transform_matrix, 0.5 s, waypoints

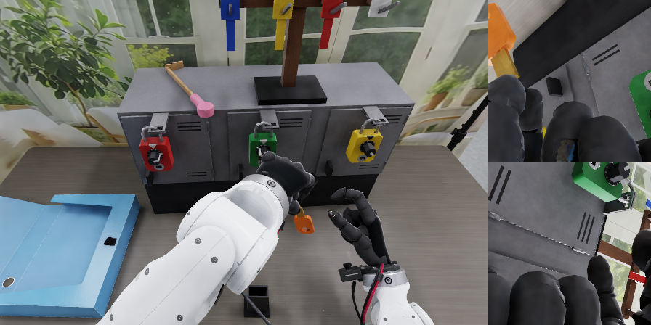R 436 -191 240, 27 87 40, -92 35 -14, 27, tips -36 -136 198, -22 -161 195, -16 -120 109, -5 -119 103, 9 -115 89. L 409 -116 279, 1 -35 -94, 96 -25 10, 1, tips -20 167 172, -11 162 165, -9 140 101, 4 137 77, 16 137 66. Camera 78 -9 697, 73 0 -69, 0 -100 0
right matrix: 0.267 -0.925 0.271 0.436 0.333 0.352 0.875 -0.191 -0.904 -0.143 0.402 0.240; gripper: 0.027; thumb: -0.036 -0.136 0.198; index: -0.022 -0.161 0.195; middle: -0.016 -0.120 0.109; ring: -0.005 -0.119 0.103; little: 0.009 -0.115 0.089
left matrix: 0.267 0.964 0.008 0.409 0.905 -0.247 -0.347 -0.116 -0.332 0.100 -0.938 0.279; gripper: 0.001; thumb: -0.020 0.167 0.172; index: -0.011 0.162 0.165; middle: -0.009 0.140 0.101; ring: 0.004 0.137 0.077; little: 0.016 0.137 0.066

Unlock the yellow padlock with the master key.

right matrix: 0.265 -0.926 0.268 0.436 0.332 0.348 0.876 -0.190 -0.905 -0.143 0.400 0.239; gripper: 0.026
left matrix: 0.315 0.949 0.009 0.434 0.859 -0.281 -0.428 -0.129 -0.404 0.143 -0.904 0.297; gripper: 0.000; index: -0.012 0.162 0.166
